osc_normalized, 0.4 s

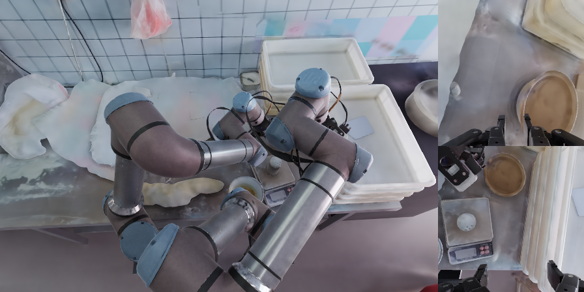R 252 -351 339, 1 -30 -95, 16 -94 30, 74. L 454 -275 97, 9 -45 -89, 20 -87 46, 25. Camera -143 -32 1041, 50 -1 -86, -5 -100 -1

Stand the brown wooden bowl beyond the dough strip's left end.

[0.000, 0.000, 0.000, 0.000, 0.000, 0.000, -0.69, -0.005, 0.008, 0.001, 0.000, 0.005, -0.005, 0.44]
